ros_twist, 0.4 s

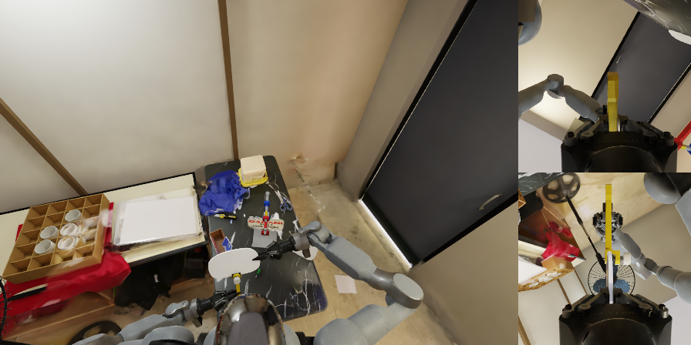R 337 -3 400, -28 93 -22, -87 -15 47, 6. L 243 70 252, 29 -94 20, 86 16 -48, 14. Camera -47 -12 1398, 66 -1 -75, -1 -100 1

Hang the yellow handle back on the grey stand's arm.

right_twist: {linear: {x: 0.000, y: 0.000, z: -0.002}, angular: {x: 0.01, y: 0.00, z: 0.00}}
right_gripper: {position: 0.052}
left_twist: {linear: {x: 0.000, y: 0.000, z: 0.000}, angular: {x: 0.00, y: 0.00, z: 0.00}}
left_gripper: {position: 0.000}
